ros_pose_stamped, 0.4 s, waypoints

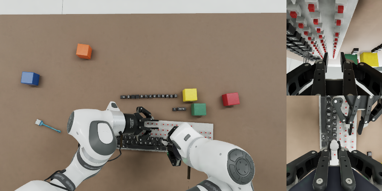R 362 -78 120, 2 35 -94, 100 -7 0, 15. L 428 -40 48, -5 -80 -60, 100 -4 -3, 28. Camera 457 4 867, 11 0 -99, -1 -100 0
right_pose: {position: {x: 0.3624, y: -0.0780, z: 0.1205}, orientation: {x: -0.721, y: -0.669, z: -0.130, w: 0.122}}
right_gripper: {position: 0.0147}
left_pose: {position: {x: 0.4276, y: -0.0401, z: 0.0480}, orientation: {x: 0.640, y: 0.627, z: -0.330, w: 0.299}}
left_gripper: {position: 0.0276}

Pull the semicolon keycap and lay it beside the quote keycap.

right_pose: {position: {x: 0.3629, y: -0.0758, z: 0.1200}, orientation: {x: -0.720, y: -0.670, z: -0.130, w: 0.123}}
right_gripper: {position: 0.0000}
left_pose: {position: {x: 0.3831, y: -0.0145, z: 0.0598}, orientation: {x: 0.644, y: 0.611, z: -0.335, w: 0.315}}
left_gripper: {position: 0.0283}
